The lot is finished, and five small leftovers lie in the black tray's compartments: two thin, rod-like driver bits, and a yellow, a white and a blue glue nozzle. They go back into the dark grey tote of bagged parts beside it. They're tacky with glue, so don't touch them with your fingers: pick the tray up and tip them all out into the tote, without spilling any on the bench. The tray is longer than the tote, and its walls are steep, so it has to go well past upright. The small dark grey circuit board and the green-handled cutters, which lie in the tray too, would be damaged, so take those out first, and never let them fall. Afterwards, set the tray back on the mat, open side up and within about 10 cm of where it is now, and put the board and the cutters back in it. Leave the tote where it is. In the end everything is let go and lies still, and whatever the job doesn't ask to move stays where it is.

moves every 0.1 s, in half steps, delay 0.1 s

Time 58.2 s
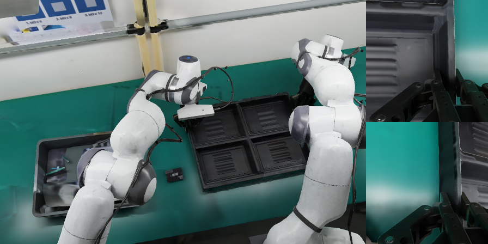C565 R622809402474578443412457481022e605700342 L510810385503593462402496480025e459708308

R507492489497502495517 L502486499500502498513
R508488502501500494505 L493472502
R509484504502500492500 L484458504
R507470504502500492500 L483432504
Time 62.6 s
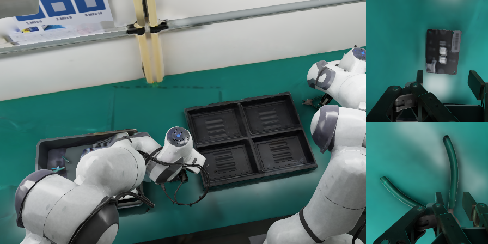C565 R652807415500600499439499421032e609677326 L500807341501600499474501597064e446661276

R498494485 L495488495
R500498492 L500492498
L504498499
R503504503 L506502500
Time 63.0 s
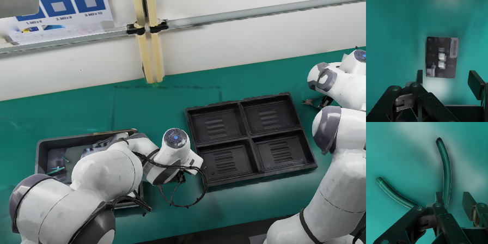C565 R651805413499600500439500421032e608674324 L498805340500600500474500597064e445659274

R503506505 L506506500
R501506504 L506506501
R501506504 L506506501
R501506504 L506506501
R501506504 L504506501
R501506504 L504506501
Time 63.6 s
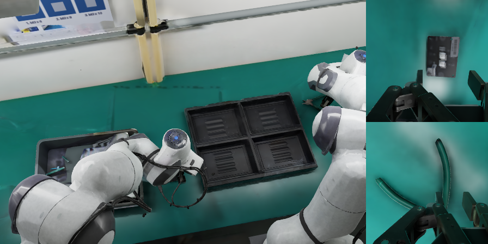C565 R651805412499600500439500421032e608674324 L498804340500600501474499597064e445659273

R501506504 L503506503
R503506505 L503504503
R503504505 L503502503
R503502505 L503500505
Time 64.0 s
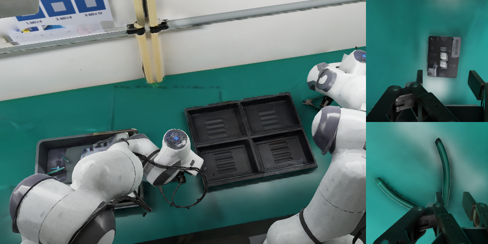C565 R651806412500600500439500420032e608674324 L498805339500600500474500597064e445659274

R502500507 L503500505
R502500507 L503498505
R502498507 L503498505
R503500505 L501500504
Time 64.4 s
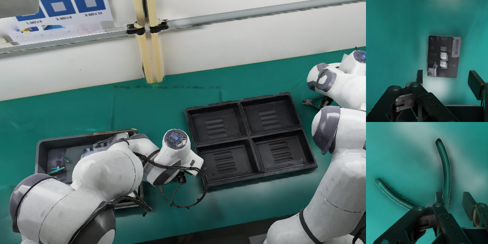C565 R651806413500600500439500420032e608675325 L498805340500600500474500597064e446659274

R501500502 L501500502
hold
hold
hold
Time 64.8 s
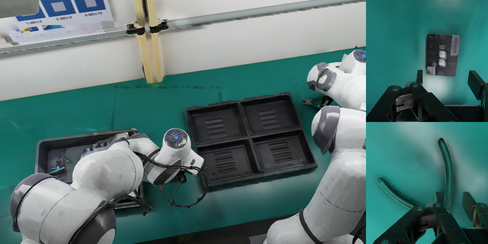C565 R652806413500600500439500420032e608675325 L499805340501600500474500597064e446659274

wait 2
R500502498500504500500 L497506497
R500504498500510500500 L495510495
R502522499498518500500 L494526492
R502538499498524500500 L494538492
R502544500498520500500 L495540495
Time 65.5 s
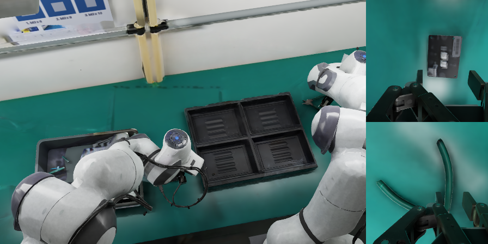C565 R652807413499600500437500423032e608676325 L498807339500600500474500597064e446660275

R501546502500514498500 L496540499
R502534507500508498500 L498530501
R502524507501506496500 L499520504
R500510506502506499500 L499510506
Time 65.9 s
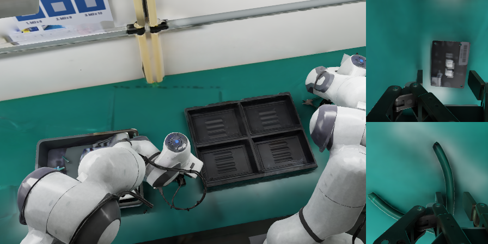C565 R652813412499600499433498426032e609678328 L498812338500600499474501597064e447662278

R500502506502506499500 L500502506
R499500506502506499500 L500500506
R499498504 L499500506
L499500504
hold
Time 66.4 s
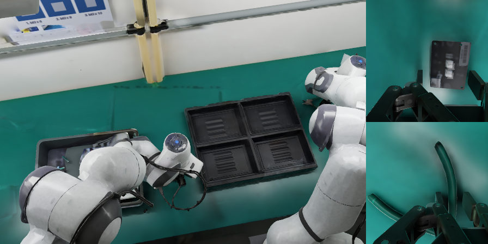C565 R652814413499600499433499426032e609679329 L498813339500600499474501597064e447663279

hold
hold
R496502499500500498468 L499502498500500500460
R496502499500500500468 L497502497500500500460
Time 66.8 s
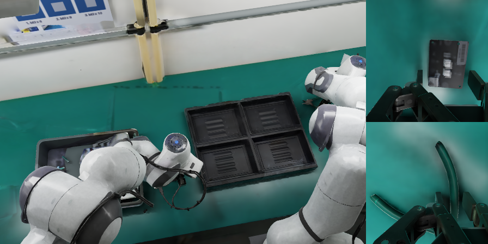C565 R653814413500600500431500428031e609679329 L498813339500600500474500597063e447663279

R497502497500500500468 L497502497500500500460
R499502496500500500484 L499502496500500500460
R499502496500500500488 L499502496500500500460
R499502496498498500488 L499502496500500500460
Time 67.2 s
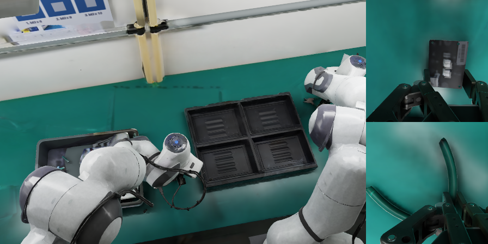C565 R652814414500600500431500428012e609679328 L498813340500600500474500597047e447663279

R499494496500498500488 L499494496
R499486496 L499486496
R499464496 L499464496
R499442496 L499442496
R499414496 L499414496
R498390491 L496392493
R498392485 L490394489
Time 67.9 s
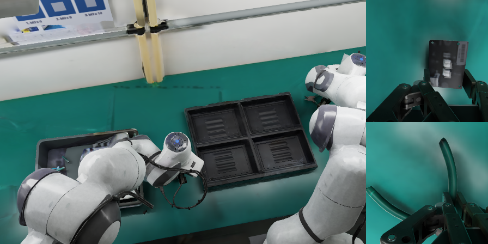C565 R652808415500600502431502428012e608677327 L500807340501600502473499596047e446660276

R497402481 L486406488
R500432477 L485436484
R500460475494500499490 L488460483494504500490
R500478473492500498490 L490478483494504500490
